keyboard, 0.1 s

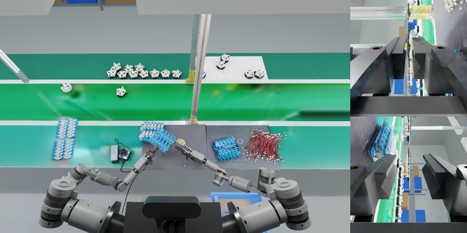R -2 1352 552, -85 0 52, 0 -100 0, 31. L -149 1354 546, 61 0 79, 0 100 0, 8. Camera 1463, -1 86 51, 100 1 0

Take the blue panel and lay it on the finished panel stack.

R> d20 s7 e3 z6 L> a9 f5 w9 q4 x8
